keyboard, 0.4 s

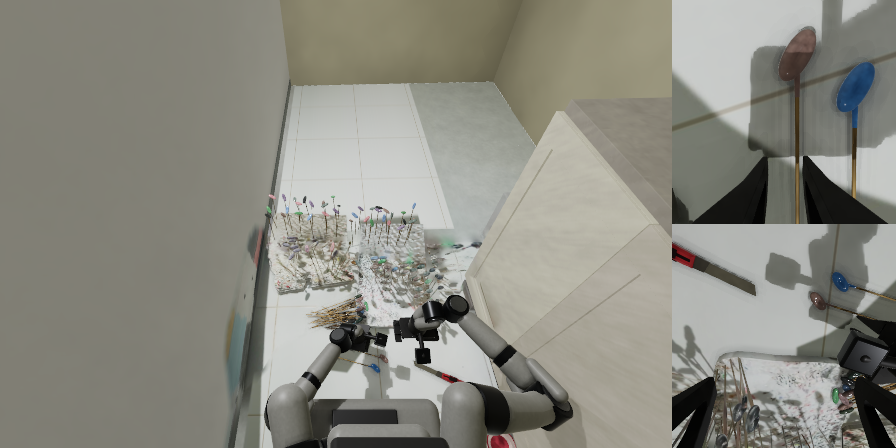R 236 1070 394, -1 100 -1, -100 -1 -2, 89. L 98 1286 437, 34 93 -12, -30 -1 -95, 22. Camera 1329, -1 77 64, 100 2 0

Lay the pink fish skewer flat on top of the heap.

L> d9 s5
